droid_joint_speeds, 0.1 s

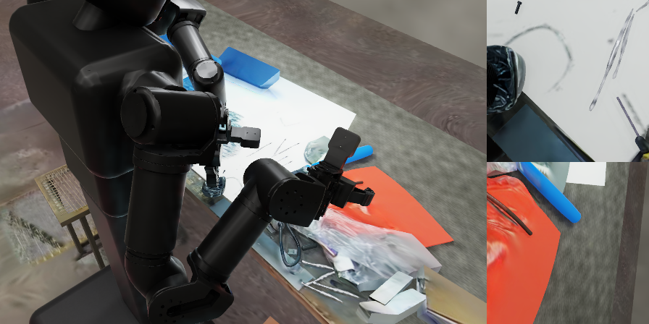R joints 24 -15 -31 -152 -7 72 39, 368 -347 176, 78 20 -59, 24 -97 -1, 94. L joints -79 14 -112 -113 147 28 73, 204 -44 41, 0 0 -100, -70 -71 0, 3. Camera -264 -718 924, 46 54 -70, 76 -65 0

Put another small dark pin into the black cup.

[0.00, 0.00, 0.00, 0.00, 0.00, 0.00, 0.00, 0.00, -0.01, 0.00, 0.01, -0.01, 0.01, 0.00, 0.01, 1.00]
